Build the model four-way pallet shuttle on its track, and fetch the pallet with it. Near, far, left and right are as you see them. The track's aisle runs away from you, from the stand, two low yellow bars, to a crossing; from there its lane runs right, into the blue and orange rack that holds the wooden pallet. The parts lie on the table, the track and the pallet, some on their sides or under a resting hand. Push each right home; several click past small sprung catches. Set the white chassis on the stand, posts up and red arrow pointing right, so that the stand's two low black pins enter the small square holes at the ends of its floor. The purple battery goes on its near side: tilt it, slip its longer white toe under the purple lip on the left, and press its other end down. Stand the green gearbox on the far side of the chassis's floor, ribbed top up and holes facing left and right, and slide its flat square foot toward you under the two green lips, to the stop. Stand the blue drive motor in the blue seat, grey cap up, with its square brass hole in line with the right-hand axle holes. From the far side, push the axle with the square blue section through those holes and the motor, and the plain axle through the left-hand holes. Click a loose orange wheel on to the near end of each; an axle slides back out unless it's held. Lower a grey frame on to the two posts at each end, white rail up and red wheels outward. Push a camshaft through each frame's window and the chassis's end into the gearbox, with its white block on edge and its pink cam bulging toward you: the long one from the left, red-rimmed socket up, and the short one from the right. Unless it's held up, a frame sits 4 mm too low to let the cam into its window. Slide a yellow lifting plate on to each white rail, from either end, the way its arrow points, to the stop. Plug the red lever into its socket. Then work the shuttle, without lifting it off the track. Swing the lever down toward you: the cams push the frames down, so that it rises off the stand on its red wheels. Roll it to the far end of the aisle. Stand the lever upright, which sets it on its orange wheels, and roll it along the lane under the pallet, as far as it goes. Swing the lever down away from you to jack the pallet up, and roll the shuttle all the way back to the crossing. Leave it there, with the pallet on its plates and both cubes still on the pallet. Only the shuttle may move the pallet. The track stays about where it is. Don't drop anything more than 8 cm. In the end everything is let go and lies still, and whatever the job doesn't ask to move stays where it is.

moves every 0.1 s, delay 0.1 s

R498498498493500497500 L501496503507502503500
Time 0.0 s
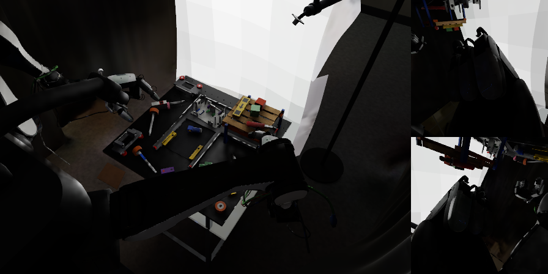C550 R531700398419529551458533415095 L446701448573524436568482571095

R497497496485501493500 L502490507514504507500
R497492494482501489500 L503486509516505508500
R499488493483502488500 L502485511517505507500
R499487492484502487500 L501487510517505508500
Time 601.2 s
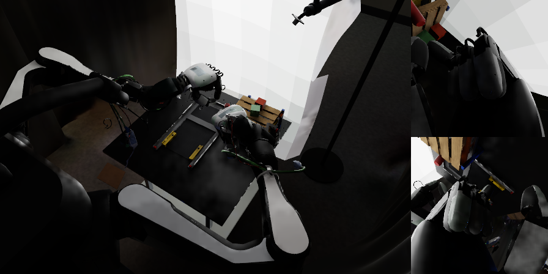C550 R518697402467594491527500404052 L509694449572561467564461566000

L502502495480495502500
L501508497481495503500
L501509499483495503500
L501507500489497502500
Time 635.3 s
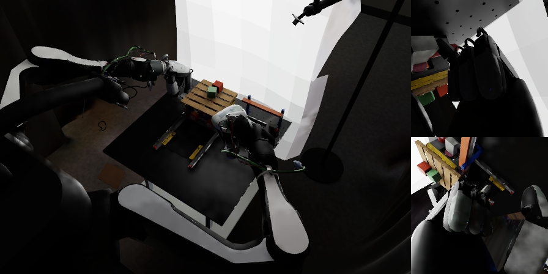C550 R518697402467594491527500404053 L478719483558567454557507582027

L497499504
L497499504
L497499504
L497499504
L497499504
L498499504
L497499504
L497499504
L497499504
L498499504
L497499504
L498499504
L497499504
L497499504
L498499504
L498499504
L498499504
L497499504
L498499504
L498499504
L498499504
L498499504
L498499503501499500523
L498500502500499500523
L498500502500500500519
L501499500500500500511
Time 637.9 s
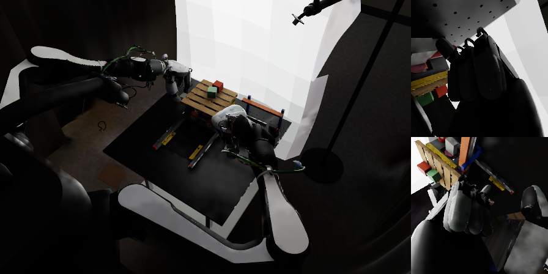C550 R518697402467594491527500404053 L477719484558568455556507583036

L499492501500500500508
L498485502499501499506
L495480505499500498506
L494479504498499497505
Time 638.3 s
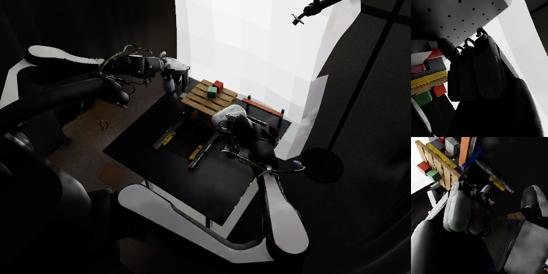C550 R518697402467594491527500404053 L474716486556570456556507582039

L488479503498499497505
L484478503498499497505
L479479505
L478478506
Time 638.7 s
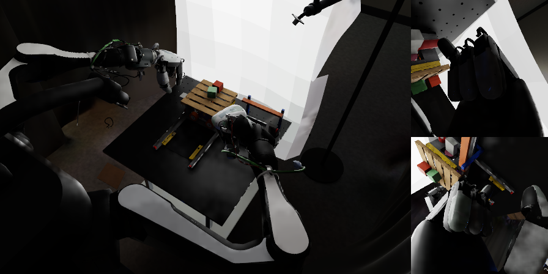C550 R518697402467594491527500404053 L467709488557569455557507582040

L488486503
L498492500
L504498497
L506499496
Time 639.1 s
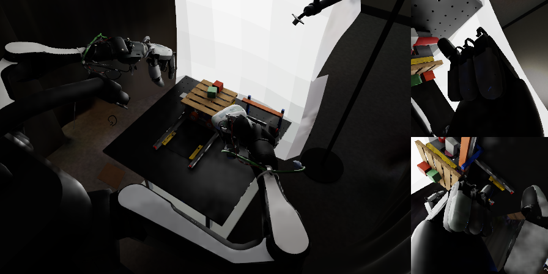C550 R518697402467594491527500404053 L463705490558568456555507583040

L505499497
L505499497
L505499497
L505499497
L505499497
L504499497
L504499497
L504499498
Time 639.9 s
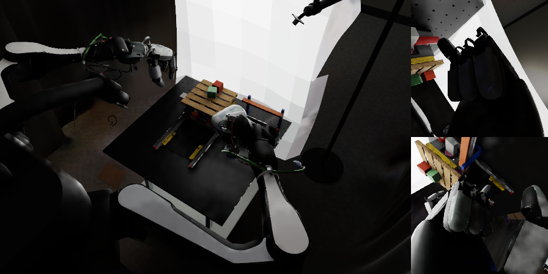C550 R518697402467594491527500404053 L463705490558568456555507583040

L503499498
L503499498
L503499498
L503499499
L503499499
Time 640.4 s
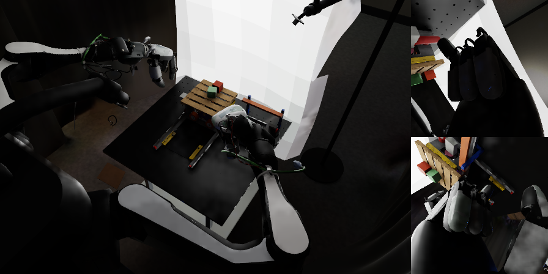C550 R518697402467594491527500404053 L463706490558568456555507583040

L503499499
L503499498
L503499498
L502499499
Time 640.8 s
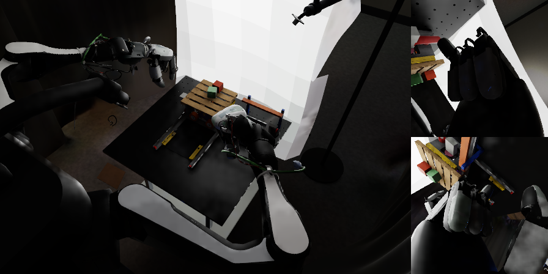C550 R518697402467594491527500404053 L463705490558568456555507583040

L503499499
L503499499
L503499499
L503499499
L503499498
L503499498
L502499499
L503499499
L503499499
L503499499
L503499499
L503499498
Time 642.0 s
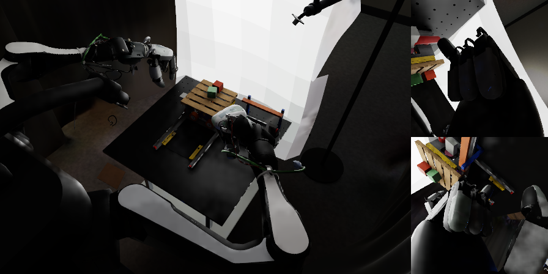C550 R518697402467594491527500404053 L463706490558568455555507583040

L502499499
hold
